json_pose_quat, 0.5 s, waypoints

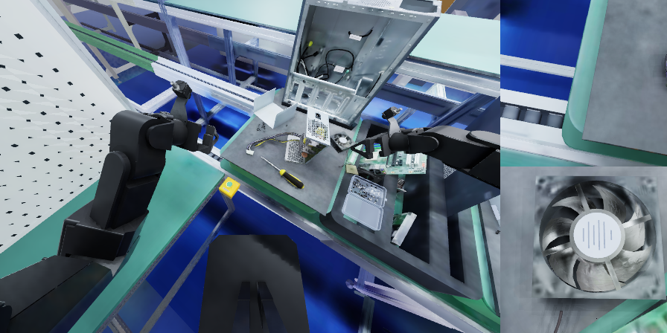R 550 -401 83, 57 26 -78, 40 -92 -1, 99. L 506 165 185, 66 -26 -71, -37 -93 0, 99. Base. Camera 218 24 485, 51 -1 -86, 0 -100 0
{"right": {"position": [0.550, -0.401, 0.083], "rotation": [0.073, -0.924, -0.191, -0.324], "gripper": 0.099}, "left": {"position": [0.506, 0.165, 0.185], "rotation": [0.073, 0.907, -0.175, 0.376], "gripper": 0.099}, "base": [0.000, 0.000, 0.000]}

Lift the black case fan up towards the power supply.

{"right": {"position": [0.557, -0.399, 0.092], "rotation": [0.073, -0.920, -0.190, -0.335], "gripper": 0.100}}
